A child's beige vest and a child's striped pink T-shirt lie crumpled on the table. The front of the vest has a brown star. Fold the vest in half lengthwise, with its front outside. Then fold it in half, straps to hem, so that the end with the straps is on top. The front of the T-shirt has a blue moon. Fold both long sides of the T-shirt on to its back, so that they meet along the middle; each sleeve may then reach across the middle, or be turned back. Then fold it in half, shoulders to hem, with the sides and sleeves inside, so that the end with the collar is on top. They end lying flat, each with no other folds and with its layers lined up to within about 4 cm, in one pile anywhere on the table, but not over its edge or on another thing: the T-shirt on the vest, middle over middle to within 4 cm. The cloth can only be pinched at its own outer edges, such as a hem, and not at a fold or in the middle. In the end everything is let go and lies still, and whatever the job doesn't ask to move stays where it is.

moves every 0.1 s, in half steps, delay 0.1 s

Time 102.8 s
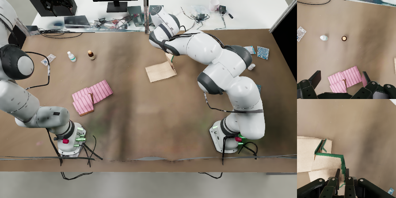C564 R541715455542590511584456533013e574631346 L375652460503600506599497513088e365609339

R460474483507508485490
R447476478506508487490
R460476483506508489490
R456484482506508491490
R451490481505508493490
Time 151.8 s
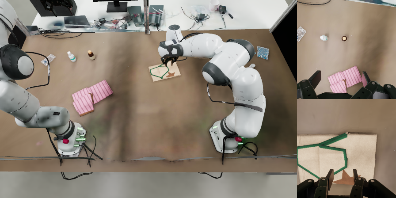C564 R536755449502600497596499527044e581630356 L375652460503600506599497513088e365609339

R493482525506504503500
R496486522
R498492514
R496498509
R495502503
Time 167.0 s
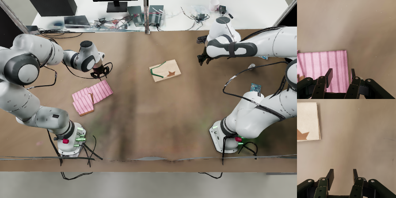C564 R596725429504600500597496525044e642607331 L408756418500600499588501547044e373610339

R511488486499494508500 L509518494
R504490487499494508500 L507512495
R498492487501494506500 L507508497
R498494489501494506500 L506504499
R496494489501494506500 L506504499
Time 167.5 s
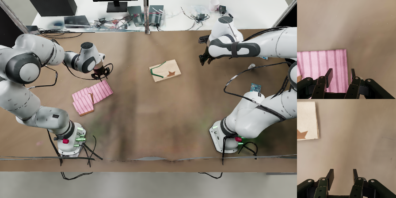C564 R598725429504600500597496525044e644608330 L409758417500600498588500548044e373610340

R496494489501494506500 L506504499
R495492491501494506500 L505504497
R497494493501496506500 L502504498
R499496496
hold
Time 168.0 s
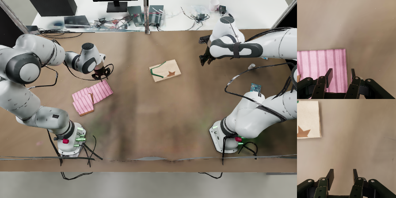C564 R597724428501600500596499528044e646608329 L410758417500600499587500549044e373610341

hold
R499502504
R499504504
R499504506
R501504506
R501504506
R501504506
R501504506
R501504504 L497522506508496491500
R501504504 L497540508513492482500
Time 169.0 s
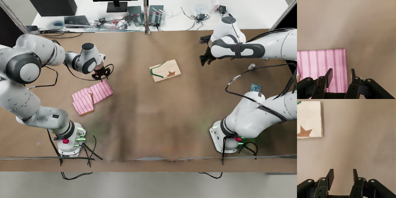C564 R597723427500600500596500528044e647608328 L410759417501600501587499549044e373611342

R501504504 L493548505514490480500
R501504504 L489552496507492485500
R501504504 L491546496502498490500
R502504502 L498536500
L502524502
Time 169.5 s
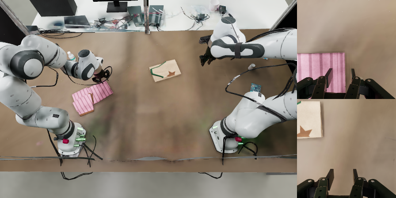C564 R597724427500600500596499528044e647608328 L409767418508599507584489553044e373613347

L502520502
L499518504
R500496502 L499518506
R500496502 L497520506
R500496502 L497522506
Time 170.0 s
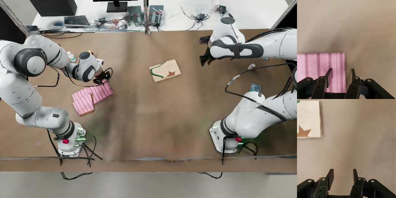C564 R597724427501600500596499528044e646608329 L409771417509599507584488553044e373614350

L497516508
L497512508
L499506508
L499506508500504500460
L499506508500504500460
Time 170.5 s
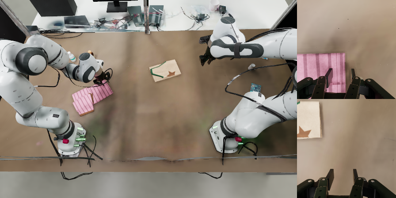C564 R597724428501600501596499528044e646608329 L409772417509599507584488554042e373615352

L501506508500504500460
L505502509500504498474
L505502507500504500489
L503500507500504500489
L503500507500504500489
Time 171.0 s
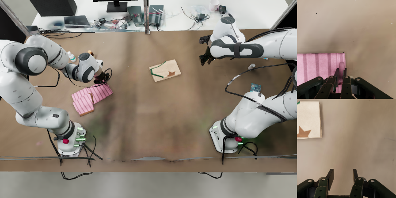C564 R597724428501600501596499528044e646608329 L408772417509599507584489554012e373615351

L503500507
L503500507
L503500507
L503500505
L501502504
hold
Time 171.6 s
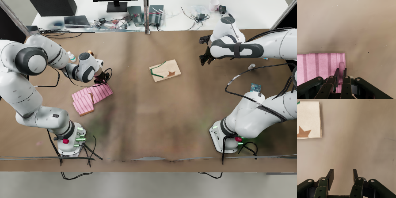C564 R597724428501600501596499528044e646608329 L409772418509599507584488553012e373615352

hold
hold
hold
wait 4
L496454487497506504490
L496408475497510506490
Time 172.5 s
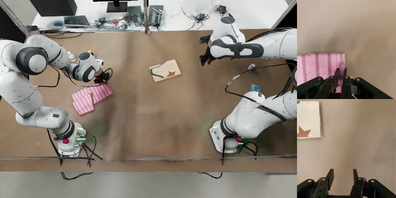C564 R598724428501600500596499528044e646608329 L409772418509599506585489551012e373614349

L494364466497514508490
L493330462499516508490
L490362468503512507490
L488364465503512507490
L487372457503514509490
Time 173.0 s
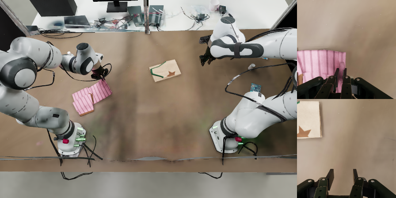C564 R597724428501600500596499528044e646608329 L409752414505600501590495544012e372608332

L497364451501516508490
L506352452501520506490
L523342453503524505490
L532338455504526503490
L542342457504528501490
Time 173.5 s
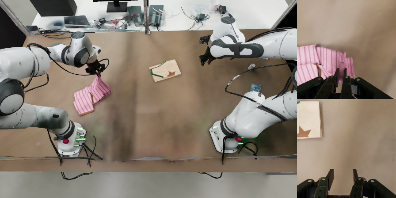C564 R597724428501600500596499528044e646608329 L410725407499600499596501529012e370607308

L548348460504528501490
L556356461502530498490
L562360462502532498490
L567362465503534496490
L569364466501534496490
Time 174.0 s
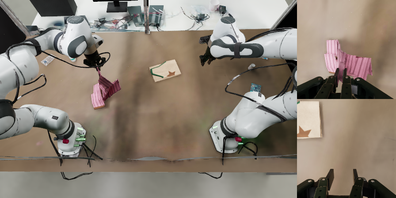C564 R597724428501600500596499528044e646608329 L419700400497600500599503511012e367608295

L569362466501534496490
L569362466501534496490
L571364464501536496490
L574364460500538498490
L579370457500540498490
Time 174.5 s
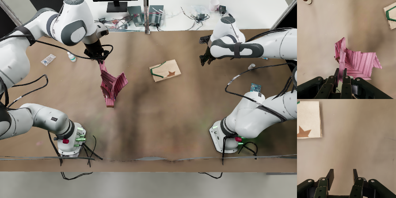C564 R597724428501600500596499528044e646608329 L432672392499600501599501485012e365609294

L583376454500542500490
L590384451498544500490
L594390450498548500490
L597398446498550500490
L597404444498550500490
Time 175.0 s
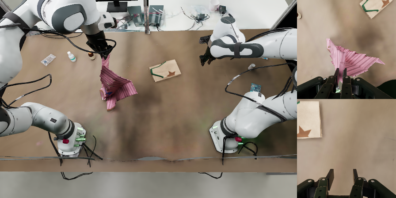C564 R597724428501600500596499528044e646608329 L446650381499600502590501457012e366608297

L595410444498552500490
L593414445498552502490
L588424461500552502490
L584434474500552502490
L579452502502552502490
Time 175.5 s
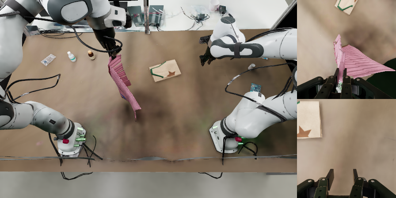C564 R597724428501600500596499528044e646608329 L461636369500600500573500431012e370607306

L574464519502552502490
L571478535502552500490
L567488544500550500490
L567492548500550500490
L565492548502552500490
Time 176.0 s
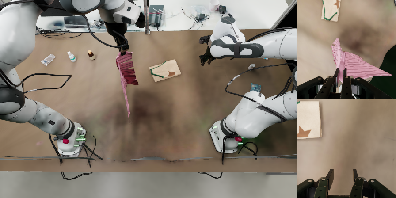C564 R597724428501600500596499528044e646608329 L473632373500600500543500410012e379608320

L551490535502536500490
L547488531502534500490
L542486528502532500490
L540486527502532498490
L533486522502522498490
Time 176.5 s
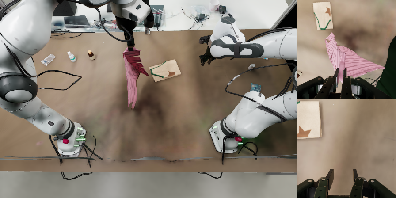C564 R597724428501600500596499528044e646608329 L480633378499600500522500402012e386610329

L529488519502518498490
L525488519502516498490
L525488517502516498490
L525488517503516496490
L525490519503516496490
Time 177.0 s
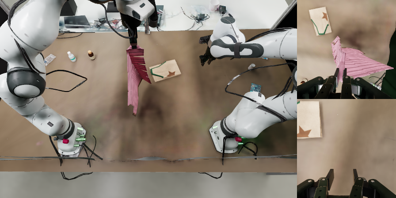C564 R597724428501600500596499528044e646608329 L484632381499600499509499400012e391613335

L525490519504516499490
L520490516504512499490
L519490509502508498490
L513490506
L509490508
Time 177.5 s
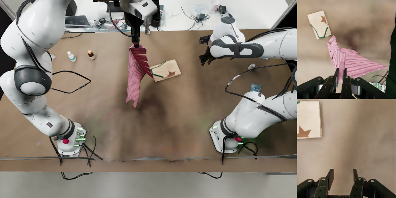C564 R597724428501600500596499528044e646608329 L487632382499600499502499400012e395615338

L507488507
L505488507
L506490503
L504496503
hold
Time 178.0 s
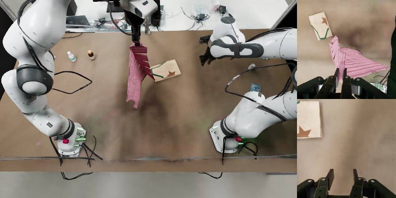C564 R597724428501600500596499528044e646608329 L487631383499600500501500400012e396616339

hold
hold
hold
hold
hold
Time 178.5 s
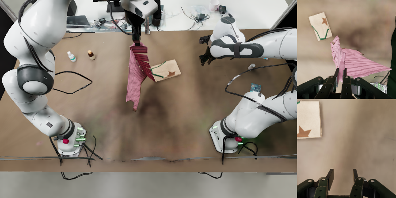C564 R597724428501600500596499528044e646608329 L488631383499600500501500400012e396616339

hold
hold
hold
hold
hold
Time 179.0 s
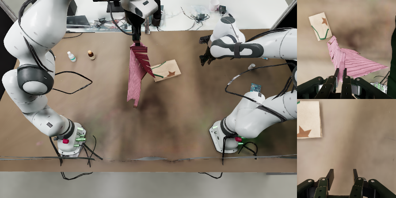C564 R597724428501600500596499528044e646608329 L488631383499600500501500400012e396616339

hold
hold
hold
hold
hold
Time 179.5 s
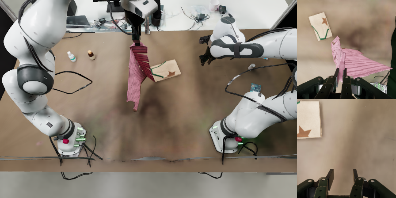C564 R597724428501600500596499528044e646608329 L488631383500600500501500400012e396616339

hold
hold
hold
hold
hold
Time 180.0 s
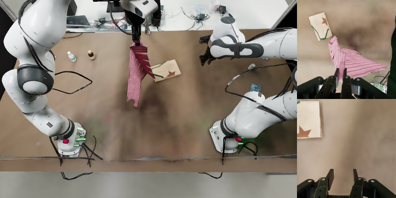C564 R597724428501600500596499528044e646608329 L488631383500600500501500400012e396616339

hold
hold
hold
hold
hold
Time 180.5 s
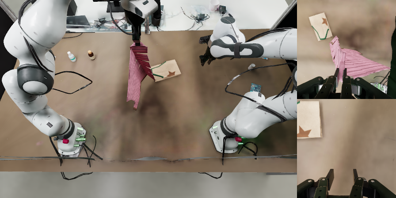C564 R597724428501600500596499528044e646608329 L488631383500600500501500400012e396616339

hold
hold
hold
hold
hold
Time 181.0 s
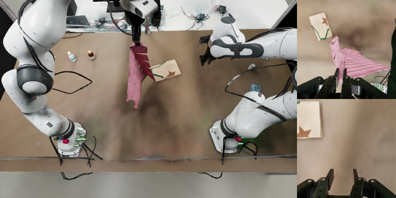C564 R597724428501600500596499528044e646608329 L488631383499600501501501400012e396616339

hold
hold
hold
hold
hold
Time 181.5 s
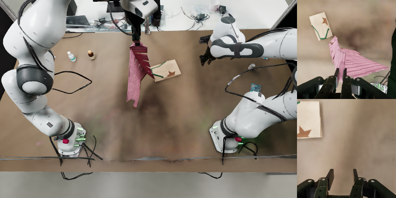C564 R597724428501600500596499528044e646608329 L488631383499600501501501400012e396616339

hold
hold
hold
hold
hold
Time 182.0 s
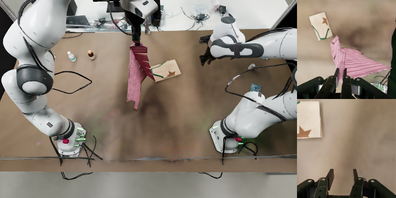C564 R597724428501600500596499528044e646608329 L488631383499600501501501400012e396616339

hold
hold
hold
hold
hold
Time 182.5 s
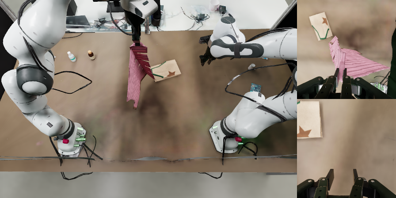C564 R597724428501600500596499528044e646608329 L488631383499600501501501400012e396616339

hold
hold
hold
hold
hold
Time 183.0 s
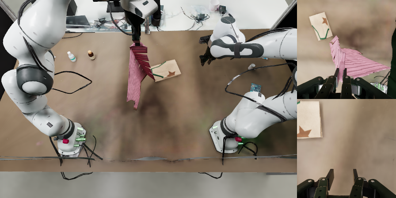C564 R597724428501600500596499528044e646608329 L488631383499600501501501400012e396616339

hold
hold
hold
hold
hold
